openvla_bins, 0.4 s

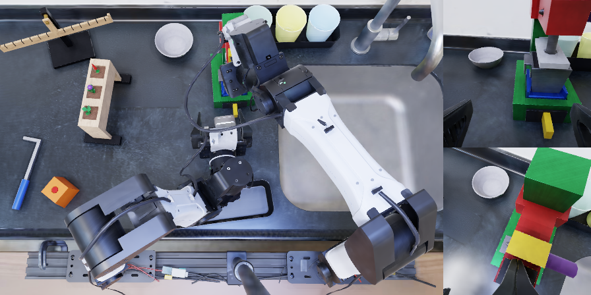R 30 -173 758, -26 -36 90, 91 -39 11, 0. L -4 -71 825, -7 -91 41, 100 -7 2, 87. Camera 885, 0 -24 -97

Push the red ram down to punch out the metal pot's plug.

130 135 141 123 131 127 0 128 128 128 128 128 128 236
